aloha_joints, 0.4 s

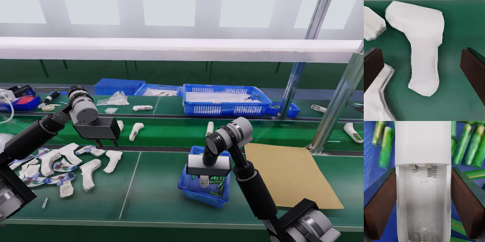R joints 150 -106 -117 -81 2 120 35, 605 -95 55, 43 -3 -90, -6 -100 0, 35. L joints -146 -79 140 -94 -37 109 -53, 714 315 111, 31 -1 -95, -2 -100 0, 60. Torso joints 496. Base. Camera 129 -2 601, 85 0 -52, 1 -100 2
[-2.552, -1.385, 2.442, -1.638, -0.647, 1.908, -0.929, 0.81, 2.624, -1.856, -2.045, -1.412, 0.037, 2.091, 0.611, 0.47, 0.496, 0.000, 0.000, 0.000]

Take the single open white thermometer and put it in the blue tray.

[-2.550, -1.388, 2.438, -1.638, -0.643, 1.911, -0.927, 0.81, 2.589, -1.837, -2.072, -1.411, 0.053, 2.053, 0.629, 0.72, 0.496, 0.000, 0.000, 0.000]
